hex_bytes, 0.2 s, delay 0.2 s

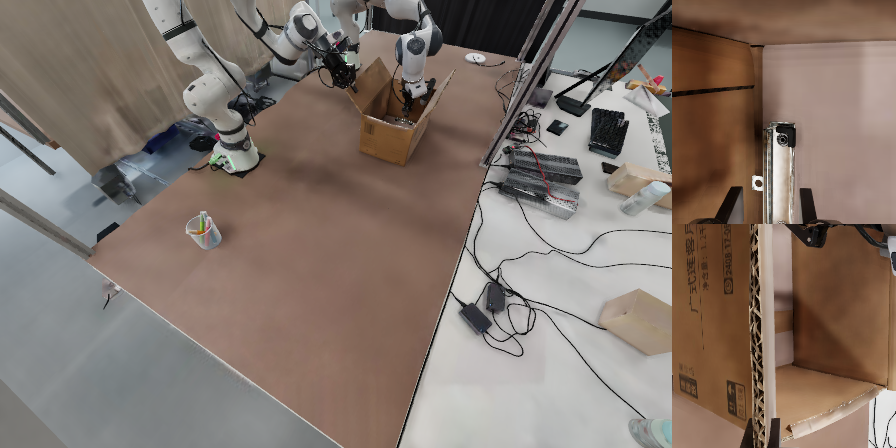R 71 589 1103, 63 69 -35, 61 -72 -33, 7. L 350 763 1218, 15 95 27, -44 31 -84, 34. Camera 849, -1 82 58, 100 1 0

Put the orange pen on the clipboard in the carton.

6888157A67E97F77F29897C67B16A77667F18089B5
